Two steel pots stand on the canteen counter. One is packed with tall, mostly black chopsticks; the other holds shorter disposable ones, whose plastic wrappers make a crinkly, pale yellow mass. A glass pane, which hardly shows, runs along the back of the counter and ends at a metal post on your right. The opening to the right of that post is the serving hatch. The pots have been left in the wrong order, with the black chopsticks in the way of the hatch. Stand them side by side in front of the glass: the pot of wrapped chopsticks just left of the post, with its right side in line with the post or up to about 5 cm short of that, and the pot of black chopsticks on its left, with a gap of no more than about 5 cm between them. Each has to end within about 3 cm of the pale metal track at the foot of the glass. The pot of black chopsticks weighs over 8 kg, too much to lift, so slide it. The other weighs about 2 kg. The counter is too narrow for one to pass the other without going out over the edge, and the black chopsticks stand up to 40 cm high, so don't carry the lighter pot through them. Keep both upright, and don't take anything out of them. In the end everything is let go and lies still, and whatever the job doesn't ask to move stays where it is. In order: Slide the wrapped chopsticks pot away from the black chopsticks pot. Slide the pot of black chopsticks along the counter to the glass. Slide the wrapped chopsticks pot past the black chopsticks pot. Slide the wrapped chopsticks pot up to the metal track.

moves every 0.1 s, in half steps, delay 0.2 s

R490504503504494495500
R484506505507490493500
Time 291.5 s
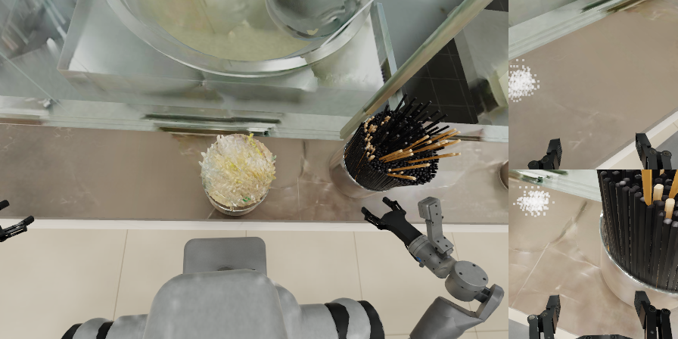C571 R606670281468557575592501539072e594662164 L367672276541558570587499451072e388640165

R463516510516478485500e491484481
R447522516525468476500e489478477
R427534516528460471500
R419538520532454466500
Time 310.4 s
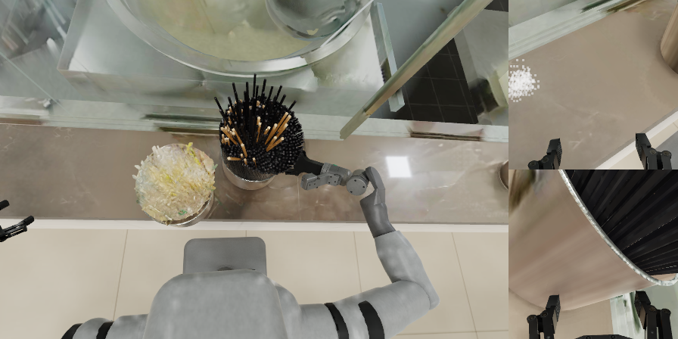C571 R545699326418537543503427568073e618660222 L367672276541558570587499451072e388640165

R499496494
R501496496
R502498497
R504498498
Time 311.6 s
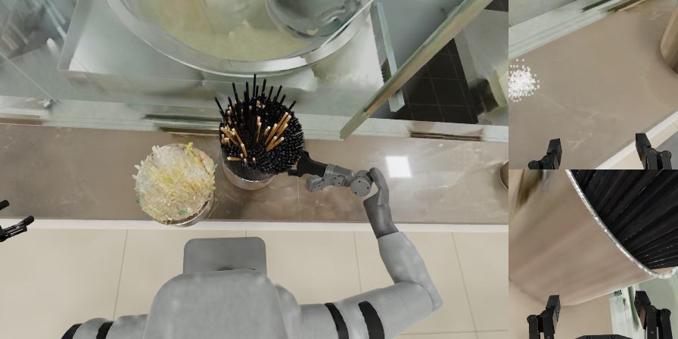C571 R547698325417536542502427568073e619659221 L367672276541558570587499451072e388640165

hold
hold
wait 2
R507502490500500500460 L506502505503504502500
R511502481500500500460 L511506508506508505500
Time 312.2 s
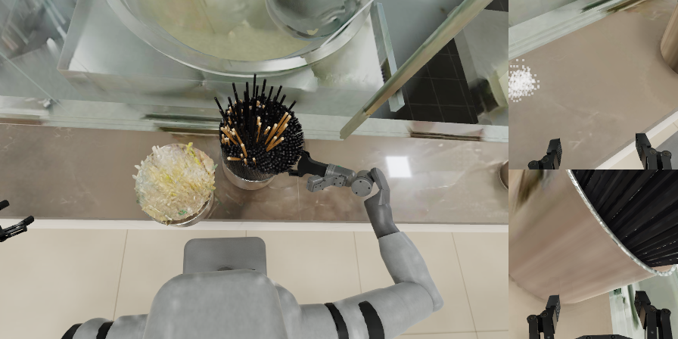C571 R548698325417536542502427568073e619658220 L367672276541558570587499451072e388641165

R524506456500500500460 L527514517515518513500
R537510435500498500460 L538518525522524518500
R535518407486502505469 L554524531528532520500
R525520394479508512485 L560528536532538523500
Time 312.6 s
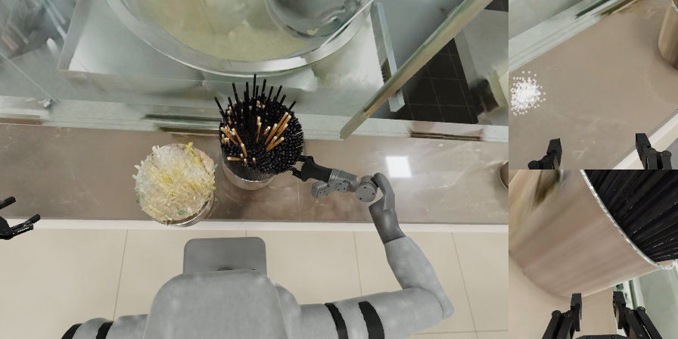C571 R553698317417535542503426567015e623650216 L372674279544555571580512441072e388643166

R510522421483504507500e515428476 L538518523519522514500
R489524420469506515500e504466474 L540518524518522513500e489492512
R477508416462514529500 L551524535528534523500e482490522
R469514399455516532500 L563536536530540527500
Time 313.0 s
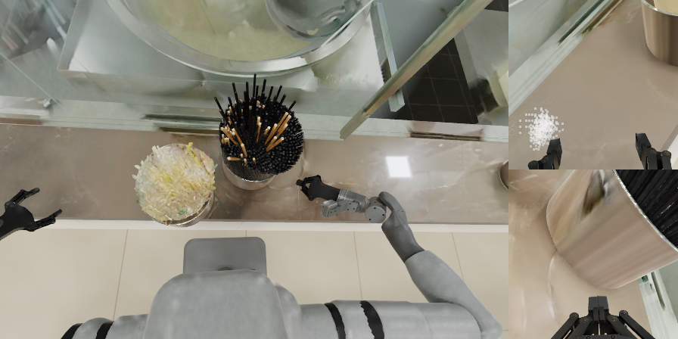C571 R556699302416532543514436576000e626636207 L381678286551548571564534431072e386646169

R468512401454518533500 L562532537533540526500
R463508404455518534500 L563530539531540525500
R458508405455518534500 L562528540531540525500
R434518410460514535500 L562528540534538525500
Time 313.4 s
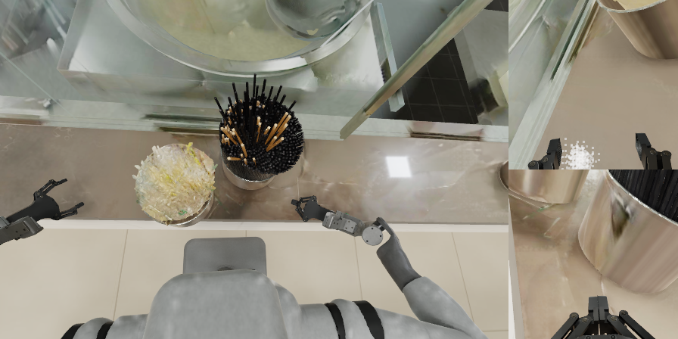C571 R549701283414526544536469588000e624637194 L394685293562544565532561428072e382646175

R413526415467510535500 L562528540534538525500
R398530433479502529500e480558483 L563528539531540525500e476502564
R391532453490498525500e464590474 L562526540531540525500e478504568
R387530472498496520500 L565526537530538524500
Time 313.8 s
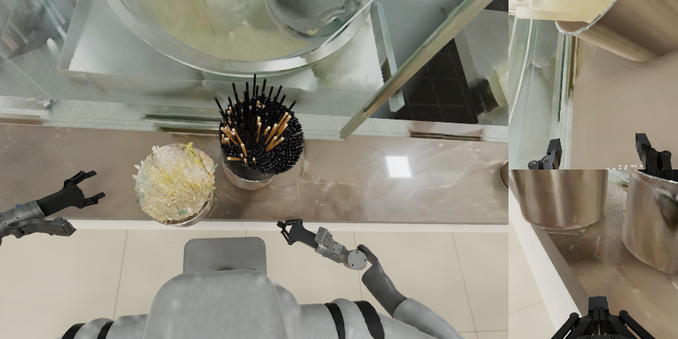C571 R533707266412517545545500589000e620642187 L406691301571542556499581441072e378648187

R389534479500496517500 L566524538529534521500
R388532484502496518500 L570518536522524514500
R388534481502494518500 L575514532513514507500
R393532487501496516500e412590486 L559508521506508502500e498506526
